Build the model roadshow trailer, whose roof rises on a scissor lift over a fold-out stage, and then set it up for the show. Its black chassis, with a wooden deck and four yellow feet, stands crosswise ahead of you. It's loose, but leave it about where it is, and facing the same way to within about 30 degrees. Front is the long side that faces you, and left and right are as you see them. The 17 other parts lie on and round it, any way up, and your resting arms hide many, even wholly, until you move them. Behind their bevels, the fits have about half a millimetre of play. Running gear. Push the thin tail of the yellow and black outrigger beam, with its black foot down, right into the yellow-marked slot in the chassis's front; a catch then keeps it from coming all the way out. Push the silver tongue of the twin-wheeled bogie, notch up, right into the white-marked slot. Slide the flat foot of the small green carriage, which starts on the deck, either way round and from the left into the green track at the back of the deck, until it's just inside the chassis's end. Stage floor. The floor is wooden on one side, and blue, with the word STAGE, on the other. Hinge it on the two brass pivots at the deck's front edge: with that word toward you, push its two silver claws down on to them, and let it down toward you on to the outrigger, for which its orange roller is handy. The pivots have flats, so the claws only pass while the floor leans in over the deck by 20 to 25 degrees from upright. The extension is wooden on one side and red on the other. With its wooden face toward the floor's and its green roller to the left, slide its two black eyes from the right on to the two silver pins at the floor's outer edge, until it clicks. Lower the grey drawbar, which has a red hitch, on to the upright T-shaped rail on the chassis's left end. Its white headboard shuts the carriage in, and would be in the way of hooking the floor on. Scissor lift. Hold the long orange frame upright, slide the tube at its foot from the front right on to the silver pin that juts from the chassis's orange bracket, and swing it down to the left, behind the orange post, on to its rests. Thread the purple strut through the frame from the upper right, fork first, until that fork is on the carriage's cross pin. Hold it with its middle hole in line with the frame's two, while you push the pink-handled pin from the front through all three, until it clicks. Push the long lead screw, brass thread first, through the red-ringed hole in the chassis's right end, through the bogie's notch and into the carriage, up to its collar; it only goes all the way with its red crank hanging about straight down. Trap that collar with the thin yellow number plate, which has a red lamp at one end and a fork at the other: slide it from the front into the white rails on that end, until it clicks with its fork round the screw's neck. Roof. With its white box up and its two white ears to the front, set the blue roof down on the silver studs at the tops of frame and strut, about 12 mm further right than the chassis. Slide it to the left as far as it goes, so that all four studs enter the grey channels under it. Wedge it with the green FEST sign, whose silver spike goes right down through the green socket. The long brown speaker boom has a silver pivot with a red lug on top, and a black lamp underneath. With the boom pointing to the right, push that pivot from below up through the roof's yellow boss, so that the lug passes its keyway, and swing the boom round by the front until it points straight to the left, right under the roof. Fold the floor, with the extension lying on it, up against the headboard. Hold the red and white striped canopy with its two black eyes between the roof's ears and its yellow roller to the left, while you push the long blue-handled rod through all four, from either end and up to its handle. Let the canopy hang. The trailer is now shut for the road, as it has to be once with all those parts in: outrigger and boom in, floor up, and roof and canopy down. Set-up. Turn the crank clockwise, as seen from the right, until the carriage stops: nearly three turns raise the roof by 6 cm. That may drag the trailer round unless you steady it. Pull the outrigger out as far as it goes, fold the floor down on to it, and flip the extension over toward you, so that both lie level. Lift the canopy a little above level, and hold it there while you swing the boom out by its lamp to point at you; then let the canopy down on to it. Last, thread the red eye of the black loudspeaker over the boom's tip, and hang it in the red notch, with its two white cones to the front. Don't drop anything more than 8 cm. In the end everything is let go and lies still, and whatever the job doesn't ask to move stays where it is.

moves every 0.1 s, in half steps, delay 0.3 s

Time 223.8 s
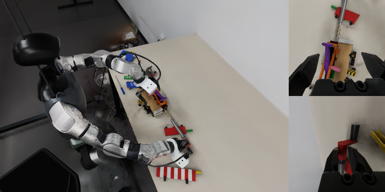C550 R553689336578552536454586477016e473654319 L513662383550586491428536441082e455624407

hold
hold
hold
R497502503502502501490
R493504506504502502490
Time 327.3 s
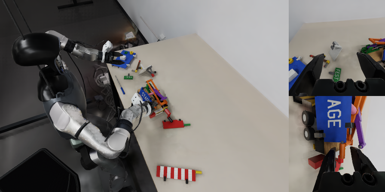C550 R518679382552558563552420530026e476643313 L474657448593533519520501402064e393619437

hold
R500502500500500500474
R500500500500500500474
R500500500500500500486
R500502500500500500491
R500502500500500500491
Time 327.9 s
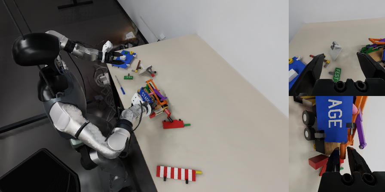C550 R518679382552558563552420530009e476642312 L474657448593533519520501402064e393619437

R500502500500500500491
R486498492
R474494484
R461496479
R459504478
R460514476
R461518479
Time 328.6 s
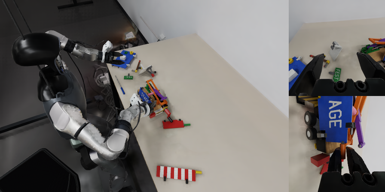C550 R515678381552557564551419530009e475642311 L474657448593533519520501402064e393619437

R465528480
R470530485
R481524489
R484526491
R486526492
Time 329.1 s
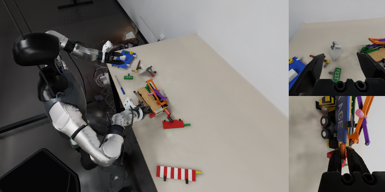C550 R508681377552556564551419530009e473643306 L474657448593533519520501402064e393619437

R486530492
R488530493
R493522497
R496520498
R496520498
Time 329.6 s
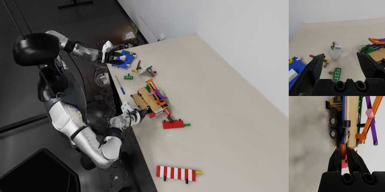C550 R505686375552558563552420530009e471645306 L474657448593533519520501402064e393619437

R498512499
R498506499
hold
hold
hold
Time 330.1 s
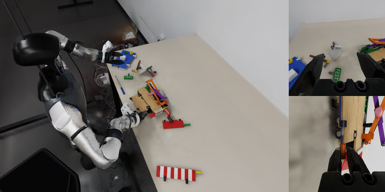C550 R505689375552558563552420531009e471646306 L474657448593533519520501402064e393619437

hold
hold
R498502499499500502514
R498502499499500502514
R498502499499500502511
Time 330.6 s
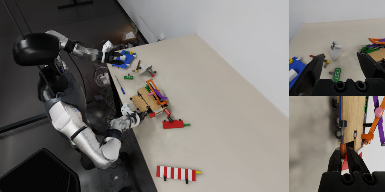C550 R505689375552557563551420530010e471646306 L474657448593533519520501402064e393619437

hold
hold
hold
hold
R490490489
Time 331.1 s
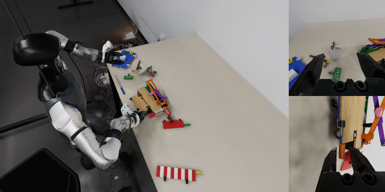C550 R505689375552557563552420531022e470646305 L474657448593533519520501402064e393619437

R481480479
R475472472
R474470475
R482478486
R491488496
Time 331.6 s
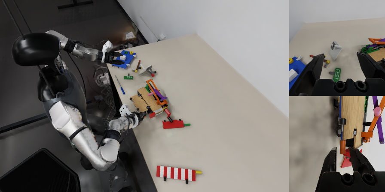C550 R503687372552558563552420531022e469644303 L474657448593533519520501402064e393619437

R497496501
hold
hold
R529470489508514492540
R557442479514526487540
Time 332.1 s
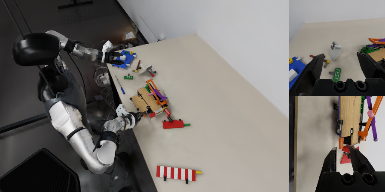C550 R500684370551558563552420531022e468641300 L474657448593533519520501402064e393619437

R577420472519536482535
R579416473519538482515
R578414471521538481505
R577412468523538482500
R571414467525538483500
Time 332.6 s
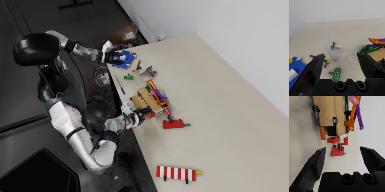C550 R511673366566548558549414515069e468640300 L474657448593533519520501402064e393619437

R571416463525538483500
R568418460528538481500
R567420457529538484500
R560424456531536485500
R557428453532536488500
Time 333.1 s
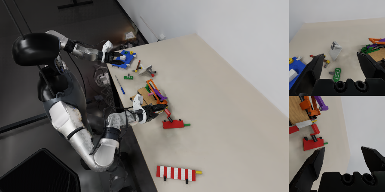C550 R527655359586528542537409484069e470641302 L474657448593533519520501402064e393619437

R554438451533536488500
R550444450534536491500
R546452448534536493500
R545456447533534495500
R542468448534534497500
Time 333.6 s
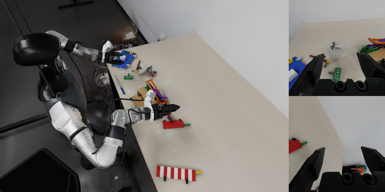C550 R537644351596515525525413458069e471643305 L474657448593533519520501402064e393619437

R538474447535534500500
R535486450536534503500
R532492451535532504500
R529504454534532506500
R525512458534530508500
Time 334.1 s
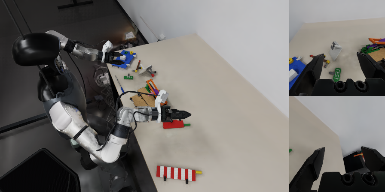C550 R546639339599512502510429430069e474648312 L474657448593533519520501402064e393619437

R521522466534530512500
R519528471533528514500
R514538478534526517500
R511544481531526518500
R505552493530524522500
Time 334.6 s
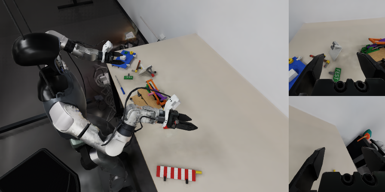C550 R550644332597521485498448415069e475651319 L474657448593533519520501402064e393619437

R503556499529522523500
R498562510530520526500
R493564517529518528500
R486566531527516529500
R482566536526514531500
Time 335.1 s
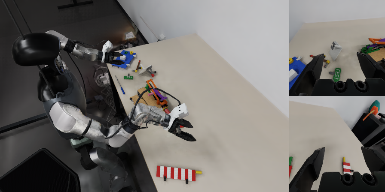C550 R551657329587542474488468406069e476652328 L474657448593533519520501402064e393619437

R476564546523510532500
R472558549523508532500
R482536542515502522500
R478530545513500521500
R474530554515500522500
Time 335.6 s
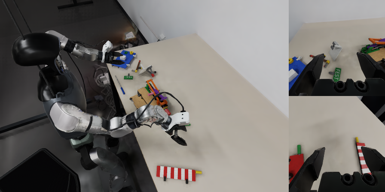C550 R546674335569568476481485403069e477652337 L474657448593533519520501402064e393619437

R476524555515498520500
R474520556515496522500e503488514
R469520561516494524500e503488514
R472516564515492520500
R470510565515490520500
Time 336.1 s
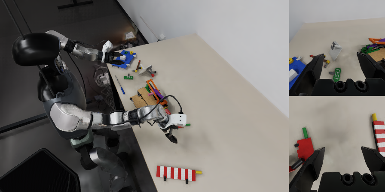C550 R538684343552584483479493402069e476650343 L474657448593533519520501402064e393619437

R470504563514490517500
R470500565514488517500
R483494545509492508500
R488490538508492508500
R489490536507490505500
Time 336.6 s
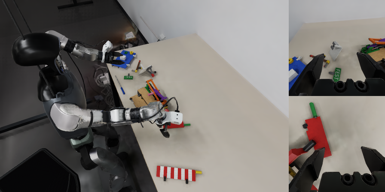C550 R530690354536593495482502402069e476649346 L474657448593533519520501402064e393619437

R489490541507490505500
R491490535506490502500
R495486531504492502500
R496486529504492502500
R496486529504492500500e503496497
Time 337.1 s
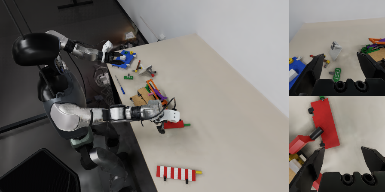C550 R526691359529596501483506402069e476648347 L474657448593533519520501402064e393619437

R496486529504492500500e502498496
R499486528504492500500
R502488520501494498500
R505486513500494496500
R508482512499494493500
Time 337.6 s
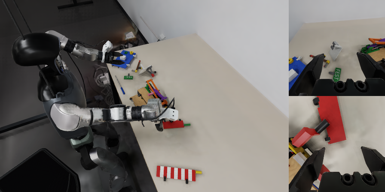C550 R524692362524597505485509402069e476648347 L474657448593533519520501402064e393619437

R508482512499494493500
R509484510499494493500
R508484512499494493500
R507486509499496493500
R506490507
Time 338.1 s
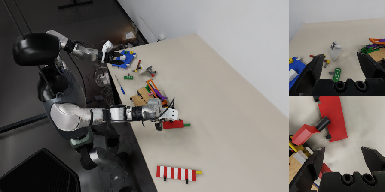C550 R524692363523597505485509402069e477647347 L474657448593533519520501402064e393619437

R503494503
hold
hold
hold
R504514502503498499500
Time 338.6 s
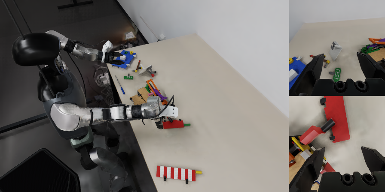C550 R525690364526596505487509401069e477647347 L474657448593533519520501402064e393619437

R506526501
R505528498
R502530494500502500500
R502530494
R501528494501500498500
R501526494
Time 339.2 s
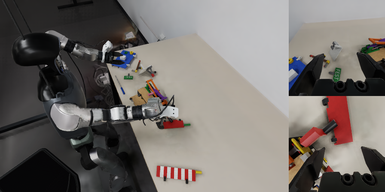C550 R526693365528596508489511401069e477647346 L474657448593533519520501402064e393619437

R498520495
R500520496
R500522496
R500524496
R499516497
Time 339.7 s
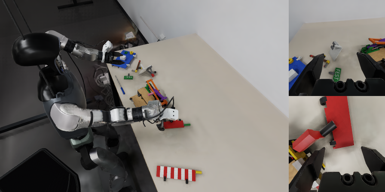C550 R527696365530595509489512401069e477648345 L474657448593533519520501402064e393619437

R497514497
R493514495
R493514495
R493514495
R493514495
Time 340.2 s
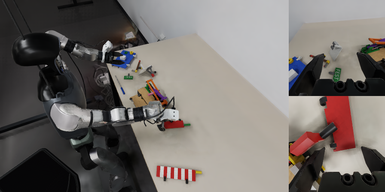C550 R528697365530595509489512401069e477647344 L474657448593533519520501402064e393619437

R492512494
R492512494
R492512494
R492514492
R492512494
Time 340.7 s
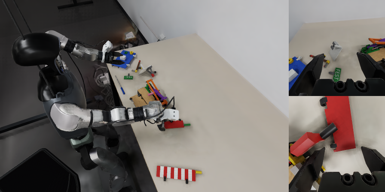C550 R528697365530595509489512401069e477647344 L474657448593533519520501402064e393619437

R493512495
R493512495
R488494493
R484476491
R482462492
R491446496
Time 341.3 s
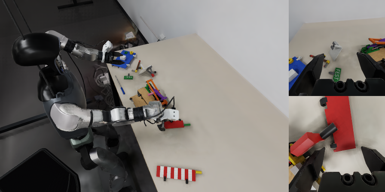C550 R527697365529595507489511401069e477648345 L474657448593533519520501402064e393619437

R498458499
R504470502504500495500
R507484503
R507486503
R506488502
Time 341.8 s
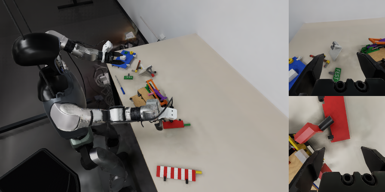C550 R524692363527596507489511401069e476649347 L474657448593533519520501402064e393619437

R507488503
R506490502
R503494503
R502496501
R502496501
